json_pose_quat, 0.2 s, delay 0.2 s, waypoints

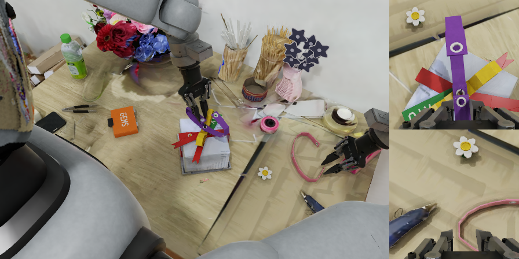R 544 -327 80, -22 38 -90, 87 49 -1, 28. L 457 37 169, -13 -32 -94, -93 37 0, 20. Camera -14 -225 848, 50 31 -81, 52 -85 0
{"right": {"position": [0.544, -0.327, 0.080], "rotation": [0.198, -0.493, -0.840, -0.112], "gripper": 0.028}, "left": {"position": [0.457, 0.037, 0.169], "rotation": [0.145, 0.552, -0.815, 0.099], "gripper": 0.020}}

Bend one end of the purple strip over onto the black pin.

{"right": {"position": [0.544, -0.328, 0.080], "rotation": [0.199, -0.492, -0.840, -0.112]}, "left": {"position": [0.453, 0.029, 0.170], "rotation": [0.145, 0.551, -0.816, 0.097], "gripper": 0.012}}
